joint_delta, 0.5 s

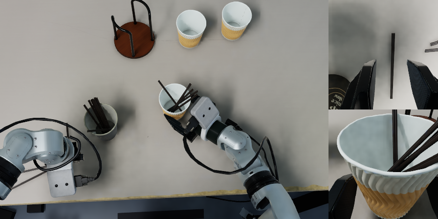R joints -41 -39 46 29 45 -7 26, 379 -44 39, 60 76 -26, 79 -62 0, 62. L joints -63 69 -62 4 26 -53 -68, 250 196 41, 2 2 -100, -15 99 1, 32. Camera 65 -18 939, 32 0 -95, 1 -100 0

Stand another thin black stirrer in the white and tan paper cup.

R500500500500500500500497 L500504501505496504497501
